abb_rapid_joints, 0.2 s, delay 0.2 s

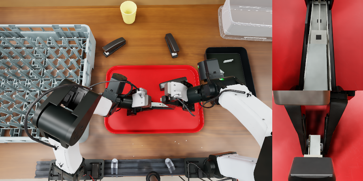R joints 7 87 45 -38 -44 -76, 243 -94 101, 2 72 -70, 100 -4 -2, 26. L joints -25 116 36 26 54 49, 244 -29 17, -5 -89 -46, -100 4 2, 29. Camera 64 30 785, 31 0 -95, -2 -100 0
T_ROB_R: MoveAbsJ [7.4,87.0,45.1,-37.9,-44.1,-75.7], vmax, fine, tool0;
T_ROB_R: g_MoveTo 26.2;
T_ROB_L: MoveAbsJ [-25.4,116.0,36.3,26.4,53.6,48.7], vmax, fine, tool0;
T_ROB_L: g_MoveTo 28.7;

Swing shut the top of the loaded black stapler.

T_ROB_R: MoveAbsJ [12.0,91.9,39.3,-19.4,-48.2,-66.5], vmax, fine, tool0;
T_ROB_R: g_MoveTo 25.0;
T_ROB_L: MoveAbsJ [-25.4,115.9,36.1,26.4,53.0,49.1], vmax, fine, tool0;
T_ROB_L: g_MoveTo 0.0;
